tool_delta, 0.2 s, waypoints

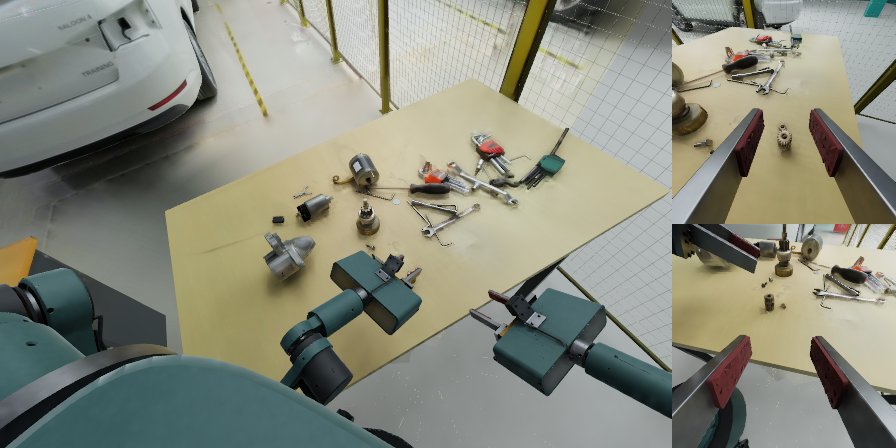R 191 560 189, -52 54 66, 79 0 62, 44. L 59 551 275, 65 47 59, 68 -1 -74, 35. Base. Head 29 56. Camera 650, -13 80 58, 99 16 0

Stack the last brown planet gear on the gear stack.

R500500500500500500501 L506500490500500500499 B500500500
